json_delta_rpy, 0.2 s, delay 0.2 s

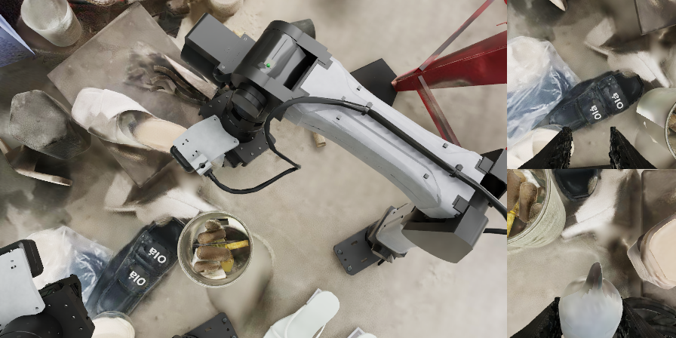R 280 -17 227, -4 43 -90, 98 19 5, 36. L 204 252 299, 42 -5 -91, -11 -99 1, 28. Camera 147 -1 782, 15 -9 -99, -49 -87 0

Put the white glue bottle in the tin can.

{"right": {"position": {"x": -17.2, "y": 11.5, "z": -2.6}, "rotation": {"roll": -2.2, "pitch": 0.2, "yaw": -0.7}, "grip": 0.00}, "left": {"grip": 0.30}}
